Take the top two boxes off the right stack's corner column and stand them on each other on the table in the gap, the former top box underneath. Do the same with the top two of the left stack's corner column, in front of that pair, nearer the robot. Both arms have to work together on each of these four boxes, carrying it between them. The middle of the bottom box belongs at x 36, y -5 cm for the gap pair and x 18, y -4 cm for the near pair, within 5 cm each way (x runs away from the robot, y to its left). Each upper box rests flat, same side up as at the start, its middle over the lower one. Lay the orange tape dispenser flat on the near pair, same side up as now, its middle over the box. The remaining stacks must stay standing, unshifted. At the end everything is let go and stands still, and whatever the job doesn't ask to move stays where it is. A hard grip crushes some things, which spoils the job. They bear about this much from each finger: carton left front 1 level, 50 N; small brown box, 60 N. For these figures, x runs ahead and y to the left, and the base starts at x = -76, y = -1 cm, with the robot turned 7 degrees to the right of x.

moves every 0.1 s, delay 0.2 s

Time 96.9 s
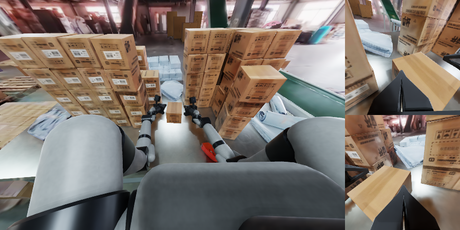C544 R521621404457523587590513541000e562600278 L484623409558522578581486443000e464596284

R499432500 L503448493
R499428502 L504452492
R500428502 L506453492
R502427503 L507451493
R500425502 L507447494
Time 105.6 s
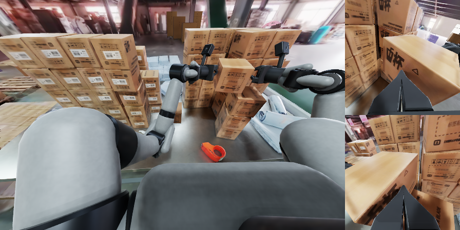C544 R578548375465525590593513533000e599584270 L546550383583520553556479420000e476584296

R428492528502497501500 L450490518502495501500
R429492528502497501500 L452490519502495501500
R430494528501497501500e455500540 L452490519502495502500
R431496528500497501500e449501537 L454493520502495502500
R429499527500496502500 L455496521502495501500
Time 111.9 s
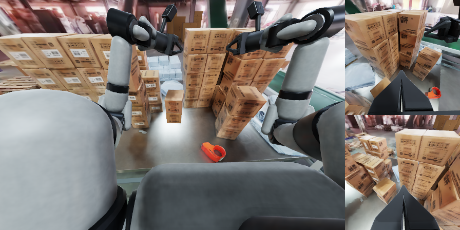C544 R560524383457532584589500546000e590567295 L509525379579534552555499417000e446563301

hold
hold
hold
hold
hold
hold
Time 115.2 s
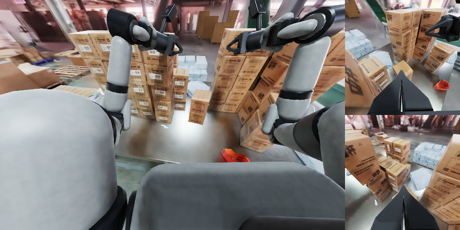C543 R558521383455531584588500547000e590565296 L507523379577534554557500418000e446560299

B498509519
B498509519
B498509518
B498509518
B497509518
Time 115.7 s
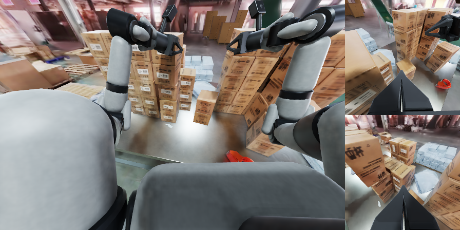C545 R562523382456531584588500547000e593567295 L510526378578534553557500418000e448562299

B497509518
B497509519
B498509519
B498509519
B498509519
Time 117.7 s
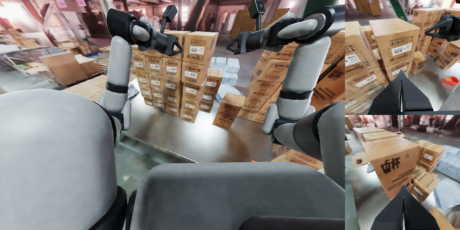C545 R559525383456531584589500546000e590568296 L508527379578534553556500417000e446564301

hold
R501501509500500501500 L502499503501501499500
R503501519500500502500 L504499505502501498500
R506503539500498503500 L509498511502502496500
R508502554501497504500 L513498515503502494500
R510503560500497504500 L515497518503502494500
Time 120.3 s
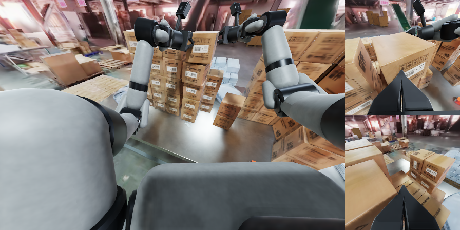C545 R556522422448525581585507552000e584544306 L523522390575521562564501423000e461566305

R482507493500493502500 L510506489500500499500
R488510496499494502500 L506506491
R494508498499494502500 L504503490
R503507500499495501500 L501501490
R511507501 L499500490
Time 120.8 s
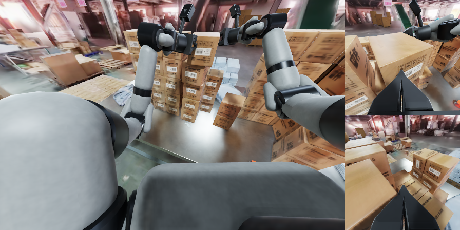C545 R554523421442524578581507558000e586545304 L525524385574520564565501424000e462570304

R524505493 L489502493e487503497
R533501484 L481504495e481503495
R532500473499501502500 L474506499498500500500
R528503467498503504500 L476505499497501498500
R512508461498505506500 L480504500493502495500
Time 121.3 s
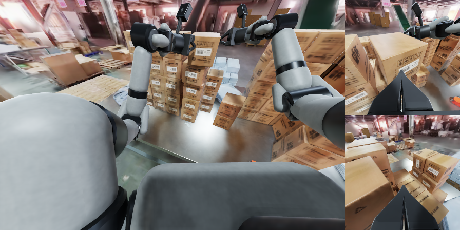C545 R564522416441523577580508559000e590548301 L520524382575520563565500424000e459571303

R501513458497507509500 L482504502489503494500
R494514467497505508500 L488503502491503494500e496495502
R492515478497503507500 L493502502493503496500
R496510490498502504500 L498499500497502499500
R498505496 L497499502
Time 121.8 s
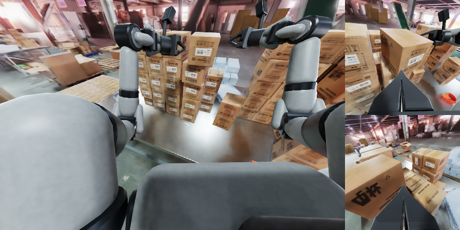C545 R566523399445518582583518552000e594562296 L512525382579521557561484422000e456571302

R500504499
R500503499 L501501499
R500503499 L501502499
R500503499 L501502499
R500503499
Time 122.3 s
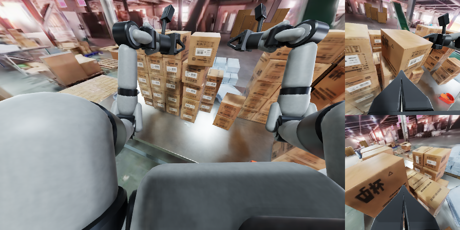C545 R566524398445518582584520551000e592565296 L511525383579521558561484422000e455569302

R501503500
hold
hold
hold
R497501499499498500500 L504501508500498500500
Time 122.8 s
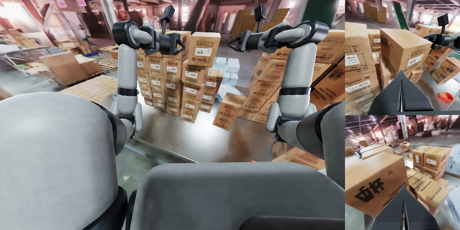C545 R566524398445518582584520551000e592565296 L511525383579521557561483422000e456568303

R493501498498497501500 L507501515499496501500
R486501496498495502500 L512500528499493503500
R482500495498493503500 L515496536499492504500
R480500495498493504500 L517496537499492504500
R480499495498494503500 L516495534500493503500
R482500496498495503500e500498501 L515496528500494502500e510477508
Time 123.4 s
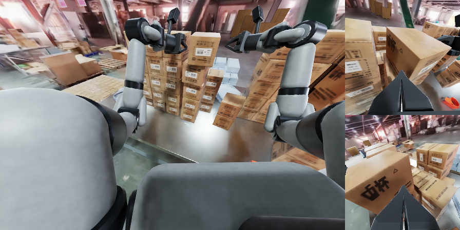C545 R561525396440519578579525556000e591565297 L516527396572528563568483429000e460562306

R483499497499496502500e502497500 L513497523500495502500e508479506
R487501501 L510497512
R491500504 L508497505
R489498503 L509498500
R489498502 L509499498
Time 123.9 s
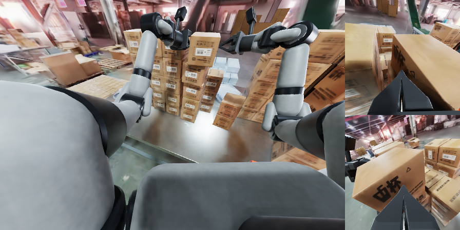C545 R554526395435519574576529559000e590566298 L522526405568530566572483433000e465554309

R490496500 L511497496
R489496498e502496501 L513496494
R491486497e505488502 L513488494
R492478496501497500500 L513480494
R494474496501497500500 L513476495
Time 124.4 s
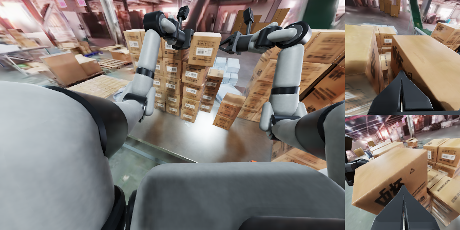C545 R553525395437520575577530556000e588565299 L523525405566531569575484436000e467553310

R494475496502497500500 L513476494502502499500
R494484497501497500500 L512486495
R492491497501497500500e504493500 L511493495
R492495497501497500500 L511497495
R491497498501497500500 L510497496
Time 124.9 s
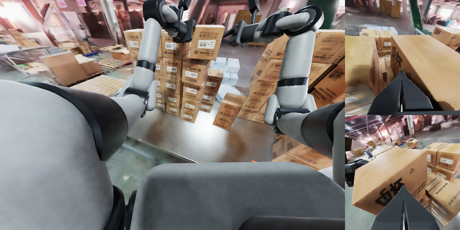C545 R554518395437520575577529557000e590560300 L524518405566530569575485436000e469549311

R491496498501497501500 L510497496
R491496498501497501500 L510496496
R492496498501497501500 L509497496
R492497498501497500500 L509498496
R492497497501497500500 L509498496
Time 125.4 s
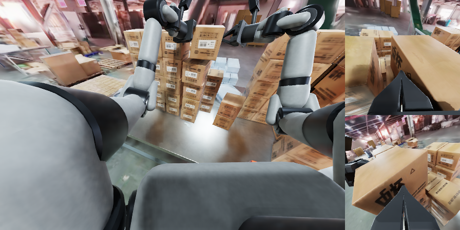C545 R554518395437520575577529557000e590559300 L524518405565531569575485436000e469549311

R492497497501497501500 L509498496
R491497497501497501500 L508498496
R491497497501497501500 L508498496
R491497497501497501500 L508498496
R491497497501497501500 L508498496
R492497497501497501500 L508498496
R491498497501497501500 L508499496
R491497497501497501500 L508498496
R491497497501497501500 L508499497
R491497497501497501500 L508499497
R498498492501499500500 L516499490500504499500
R505498486500500500500 L523498484500506499500
R523499472500504499500 L541500470500511497500
R535501462500507498500e512518485 L553501460499515496500
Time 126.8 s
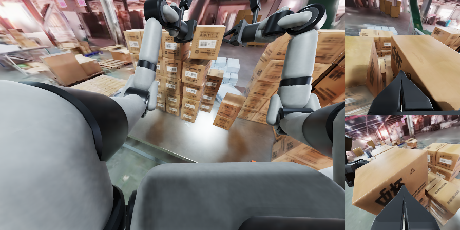C545 R556517393439520576578528555000e592560298 L526518404566531568574484435000e471550311

R540508458499509498500e512521481 L560504453499517495500
R541514460498509497500 L557508453498517495500
R537524462498507498500 L553514454499516495500e510521495
R532532465499505498500 L548520455499515495500e505524493
R523545468498502499500e519535454 L539531459499514495500
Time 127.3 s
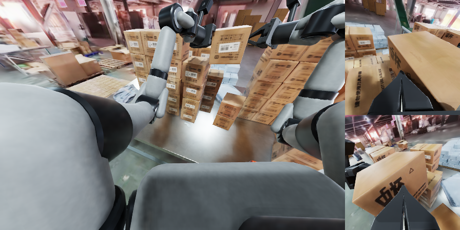C545 R580520372455521586588525540000e597571287 L552525385581529550557479420000e476560308

R517552468498499500500 L533538461499513495500
R512560470498498500500 L528547462499512495500
R510566472498497500500 L525552463499511496500
R507569473497496500500e505528422 L522556464499510496500
R506569472498496500500e499523423 L522556464499510496500
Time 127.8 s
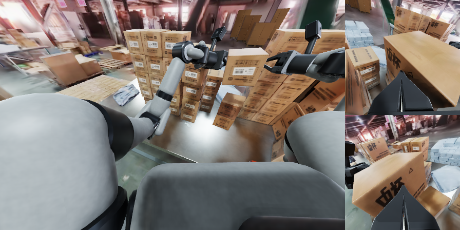C545 R591541359457521588589525537000e601585265 L563546373588526539545476414000e474573303

R505568472498496499500 L521555464499510496500
R504568471497496500500 L521556465499510497500
R504566471498496500500 L521555464499510496500
R504564472499496501500 L521556465499510496500
R502565475499497500500 L519561468498509497500
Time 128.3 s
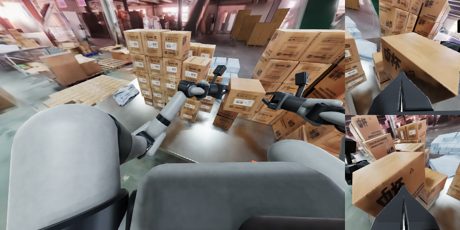C545 R600572346457522588589525538000e597595233 L572574360593523529534475409000e468587292

R501564478499498500500 L517563470498509498500
R498565483498500500500 L514564476498507498500
R497565488498503499500 L512564479498506498500
R494566494498505498500 L510565484498504498500
R494566498498508497500e473515494 L509565486499504498500
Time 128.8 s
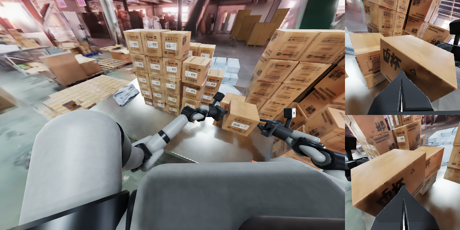C545 R605604337461524589591524534000e587598215 L578605352596521520526474407000e466594284

R495563501498509497500e472517500 L509562489499504498500
R496558503499510497500 L510557490499503498500
R496545505500507497500 L510545492499502497500
R495537505500505498500 L510536492500502497500
R496524504e488509508 L510523492500503497500
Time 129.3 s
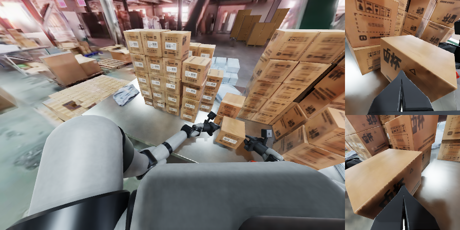C545 R605638336478530593597521516000e576604213 L577639351596522519525472407000e472598281

R495516504e489508508 L510514492500503498500
R496509504502498499500 L508508494
R495508503501497499500 L505508495
R500506499501497500500 L500506498
R505504497 L494505501
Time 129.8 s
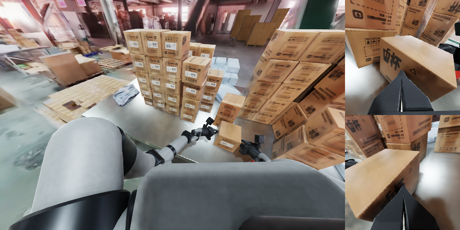C545 R606645336481529594597520513000e573606215 L578645352596520518523472407000e477598281

R511501495 L489502503
R516498493e497503503 L485501506
R513499494e496503503 L488502505
R507502497 L491503504
R503506497 L494503502
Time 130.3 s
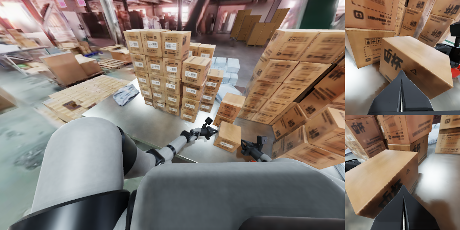C545 R609643335479526594597520516000e573606215 L577644352597518515520472406000e477598282

R503506497 L494504502
R503506497 L495504502
R502504498 L495505502
R501503499 L495504502
R500502499 L497503501
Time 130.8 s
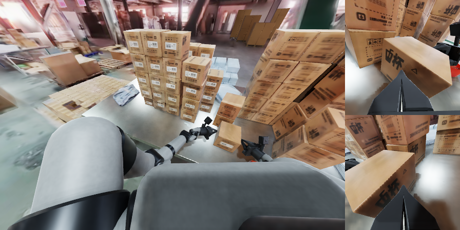C545 R609644335479527594597520516000e572606216 L576644352597518516520472406000e477598282

L499502500
hold
hold
R500491500500498500500 L500494501
R500481500500497501500 L500487500
R501456501502494501500 L500474500
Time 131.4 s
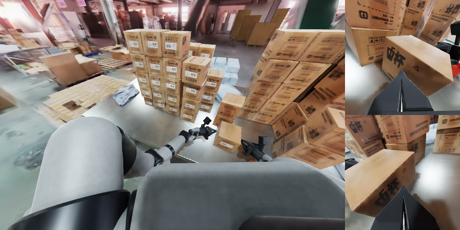C545 R609644334478529593597520516000e573606216 L575644353597519516521472406000e475598281

R499440501502491502500 L499466500
R498431501502490502500e509497503 L498458502
R496430501502489503500e510499510 L498458501
R495429505504490504500 L496459501
R495429507504491503500 L494460502
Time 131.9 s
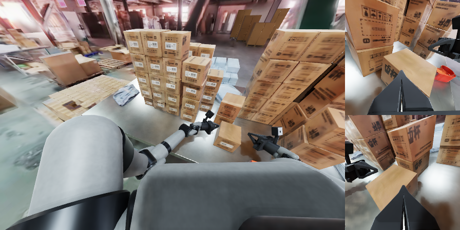C545 R611614333464526589592525530000e579604217 L575624352597518516521472406000e467597282

R488437512503492501500 L486459506502498502500
R484441517503493498500 L480459509502497503500
R476449524502495497500 L470460514503496504500
R473454529502497495500 L463461519504496504500
R468460534502499494500 L455461521505495505500
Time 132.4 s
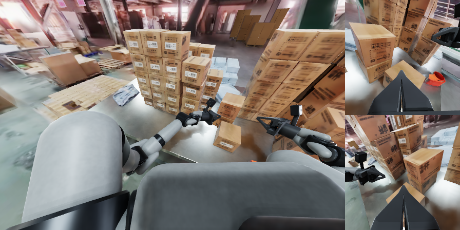C545 R604587340455524586588524540000e586602229 L566602356596521520525475406000e457592284

R464465538502500493500 L451463522504494506500
R462466539502501493500 L449462523505494506500
R463465538502501493500e517490542 L449462523505495506500
R464465538502501493500e517486544 L449461523505495506500e477482504
R463466537502501492500 L450460523505494506500e479481504
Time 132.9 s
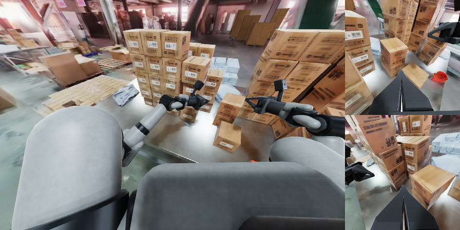C545 R589573357458527587591516539000e591600246 L544583366592526530535484408000e445584286

R463464537503501492500 L453460520505495506500
R466463537503502492500 L452461520504496506500
R470465535503502493500 L453462521504496505500
R473468534502503494500e503473544 L456464519504495505500
R481476524502502496500e504477530 L470477513503497504500
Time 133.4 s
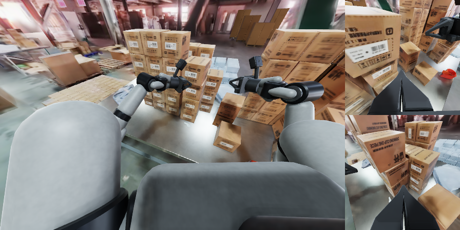C545 R569558374462530587592504539000e595592268 L518562377585531542545496411000e435574287

R487483515502501497500 L481486508501498503500
R496492507 L491497505
R498498503 L496501502
R502498501 L498502501
R502499501 L498503501
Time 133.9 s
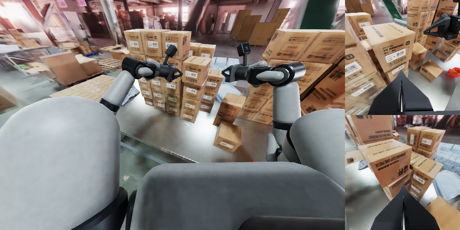C545 R563552381464531588593500538000e595586279 L510555380583533545548501412000e430567288

R502499501 L498503501
R502499501 L498502501
L499502501
hold
hold
hold
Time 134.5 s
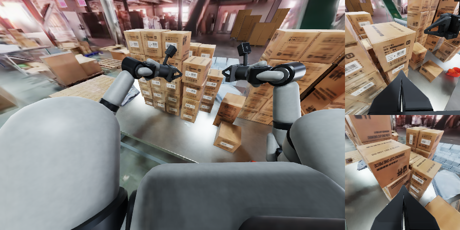C545 R563552381465531589593499537000e595585279 L510555380583534545548500412000e430567288

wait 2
R500502510500499501500 L501501502501500499500
R500503519500497502500 L503500504501500498500
R500506539500494503500 L506500510503499495500
R499506555501492504500 L508500514504498494500
R499507562501492504500 L511501516504497494500
R498503560501492504500 L510503517503497494500
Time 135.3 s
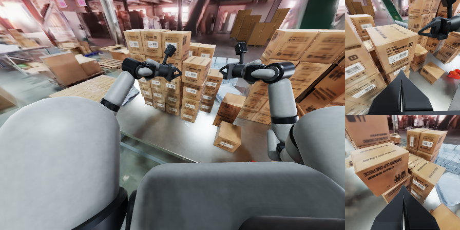C545 R563554396458528586591504542000e595579284 L511553384584528547548501413000e432568289

R493500553501493503500 L510502518502497495500
R487497547502495503500 L511502519502498496500
R481494533502496502500 L511501518502498498500
R479495523501497501500 L511497516
R481496510 L510495513
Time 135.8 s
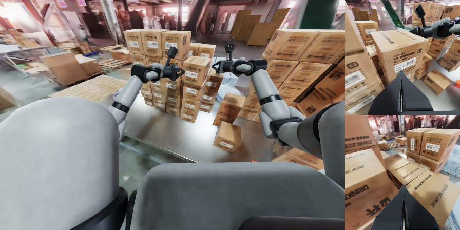C545 R560557422451525583587508549000e590566297 L515556392584521550552499414000e438571293

R483498501 L508497511
R485501497 L507498507
R484501497 L507499504
R480503495 L508499500
R475502494499497501500 L510498497
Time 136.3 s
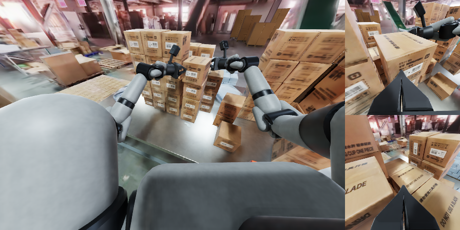C545 R556554425451524584587507548000e586563301 L517555397583521552553499415000e442569296

R476497494499494501500 L513495493501500500500
R477493493499492501500 L516494490501498500500
R479493492499490502500 L520492485501497499500
R480492492500489502500 L523491481501498498500
R481495492500489502500 L524493478501498497500
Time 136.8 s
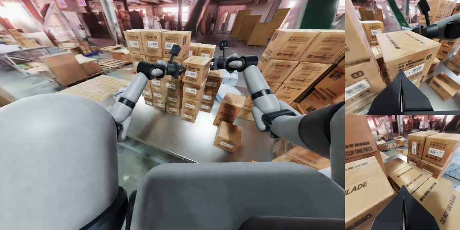C545 R555553424453525584588506548000e586563301 L517555397578523558559501419000e443570296

R481495492500490502500 L523495478501498498500
R480496492500490502500 L522495478501498497500
R479497491500489502500 L520496478501497498500
R479500492500490502500 L517498482501498498500
R480504493500492502500 L515501487
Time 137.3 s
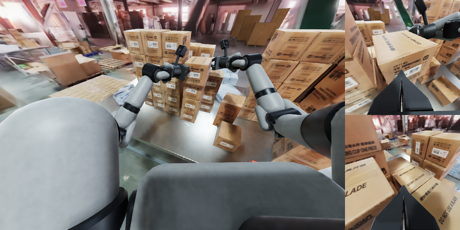C545 R555553423447526580584506554000e588562300 L523554389573523565566501425000e445576294

R485506495500493503500 L509502490
R491508497499493503500 L506501489
R499508498499494502500 L503500489
R507506500499496501500 L500500490
R521502493 L491501492
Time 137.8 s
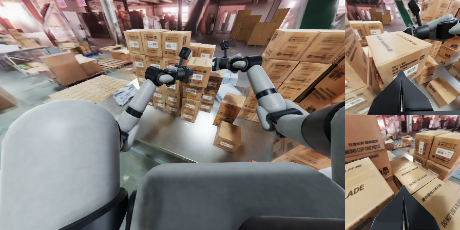C545 R554555422441524577581507559000e589562299 L526554385574521564565500424000e445579292

R532499484 L482504494
R533497473500500502500 L474506497499499499500
R529502466498501503500 L476506496497500497500
R512509458497503507500 L479505499493501495500
R502511455497506509500 L482504501490502493500
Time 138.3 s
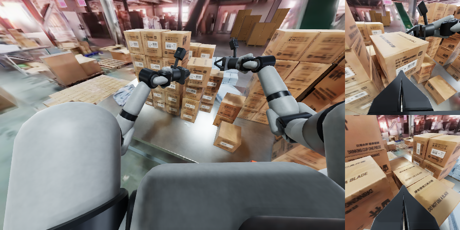C545 R566552412441522577580510559000e595567292 L517555383575520563565496424000e441580289

R493514463497505508500 L487502502492502494500
R494515474496503506500 L490504503494501496500
R497508486498501504500 L497504500496501498500
R498503494 L498503501
R499502498
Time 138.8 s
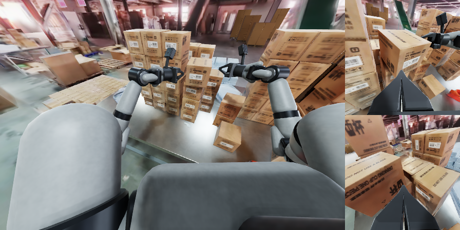C545 R566554399444519581583519553000e598577284 L512555383578521559562484423000e440580288

R499501498
R499501498
R500501498
R500502499
R500502499
hold
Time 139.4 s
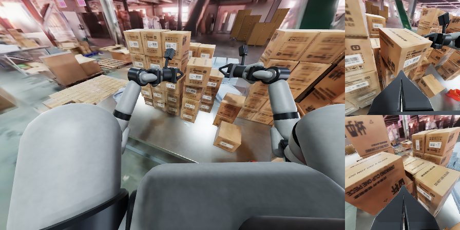C545 R566555399444518581582520553000e598578283 L512555383578522559562484424000e440580288

hold
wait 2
R496500499 L503501508501499500500
R492500498501500500500 L506501516502497500500
R486501496503500500500 L511501528503494501500
R482503495503499500500 L516495535505493502500
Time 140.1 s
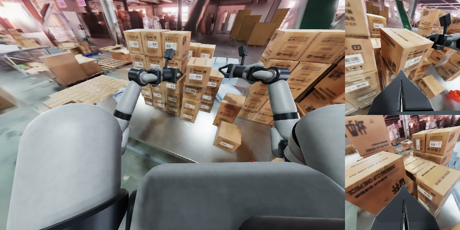C545 R564554398444518581582519553000e597579283 L512557386577522560564483425000e442580289

R482503496503499499500 L516494538506493502500
R482502497503499499500 L515494536505494502500
R484501498503500499500 L513495530504495501500
R486502499 L512495524504496501500
R486502501 L510495513503497501500
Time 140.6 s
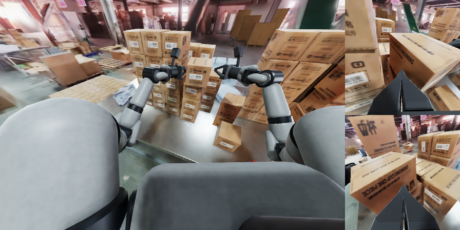C545 R556554396442514580581517556000e595583282 L519557404569519570572489431000e451576297

R488502503 L509497505
R489501503 L509496499
R490499502 L509497497
R489497500 L512496495
R488496498 L515495493
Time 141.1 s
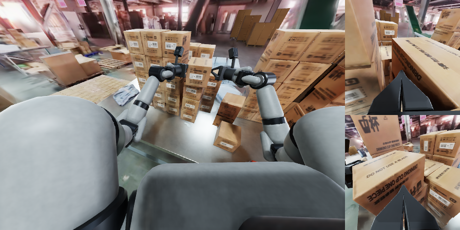C545 R552555396444514581582517554000e593584283 L521556407566518573575490434000e455574299

R491487497 L516486492
R492479497502497500500 L515477492
R492473497503497501500 L516472492501503500500
R492473496503497501500 L515470493502503499500
R491481497502497501500 L514479493502504499500
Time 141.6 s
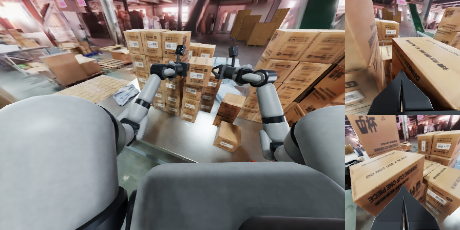C545 R553551396446515583584516552000e593583284 L522552407565520574576490436000e456573300

R489489497502497501500 L513487493502504499500
R489493497501496501500 L512492493501503499500
R489494497501496501500 L512493493501503499500
R489494497501496501500 L512493493501503499500
R489494497501496501500 L512492493502504499500
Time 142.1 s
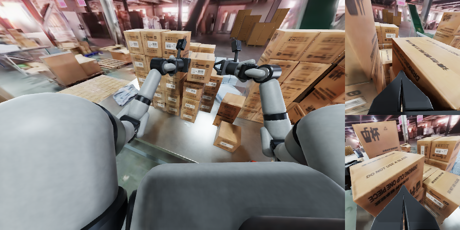C545 R553549396446515583584516552000e593582284 L523550407565520574576491436000e457571301

R490495497501497501500 L512493493501503499500
R490495497501497501500 L512494493501503499500
R490495497501497501500 L511494493501503499500
R490495497501497501500 L511494493501504499500
R490495497501497501500 L511494493501504499500
R490495497501497501500 L511494493501504499500
R490495497501497501500 L511494493501503499500
R490495497501497501500 L511494493501503499500
R490495497501497501500 L511494493501503499500
R490495497501497500500 L511494493501504499500
R498495491 L519495487501505499500
R505496485501498500500 L527495481501507499500
R523499471501501500500 L544497467501510498500
R534504461500502500500 L556499457500513497500
R539510455500502499500 L562505449499515497500
R538515455499502499500 L559505449499514497500
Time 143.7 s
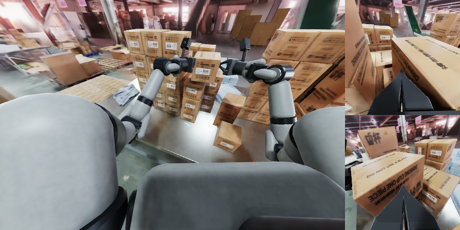C545 R568546385451512586587515547000e596586275 L537549396572518567569491428000e459574300

R533524455 L554511449500513497500
R531530456498499500500 L551517449500513496500
R524540456498497500500 L544526450500512496500
R519544456499496500500 L539530450500511497500
R515550456499495501500 L534537450500510497500
